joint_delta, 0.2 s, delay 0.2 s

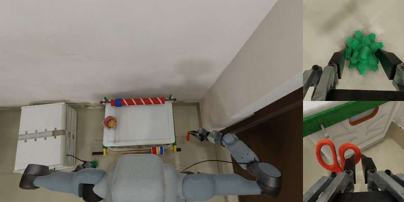R joints 41 2 -124 91 53 25 -40, 329 -341 273, 31 71 -63, 91 -42 -2, 12. L joints 48 -15 78 -77 -52 -29 -5, 101 443 19, 36 -30 -88, -64 -77 0, 53. Camera 65 -25 1568, 37 -1 -93, 0 -100 2

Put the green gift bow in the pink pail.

R487534498482522550497488 L500500500500501501500483
